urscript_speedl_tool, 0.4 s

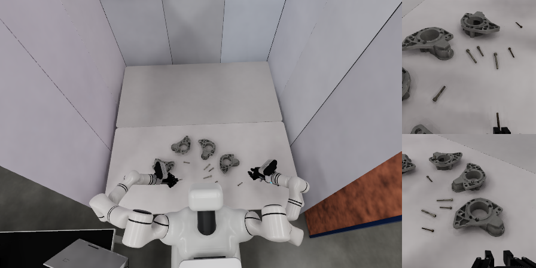R 276 1242 439, -48 74 46, 72 4 69, 20. L -160 1336 418, 62 76 21, 31 2 -95, 5. Camera 1386, -1 88 48, 100 1 0

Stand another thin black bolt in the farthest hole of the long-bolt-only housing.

speedl(in_tool([0.000, 0.000, 0.000, 0.00, 0.00, 0.00]), a=5) # right
rq_move(175) # right
speedl(in_tool([0.093, -0.132, -0.034, 0.25, -0.22, 1.03]), a=5) # left
rq_move(255) # left
